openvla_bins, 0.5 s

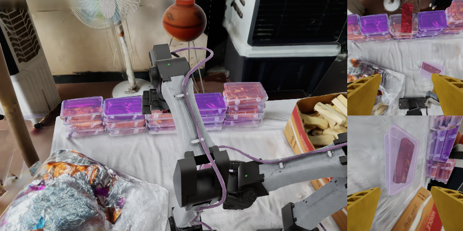R 189 216 900, 4 2 100, 6 -100 1, 93. L -17 -17 835, -1 33 95, 100 -2 2, 93. Camera 855, 0 -74 -67

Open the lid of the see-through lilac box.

128 128 128 129 128 128 255 128 128 128 128 128 128 255
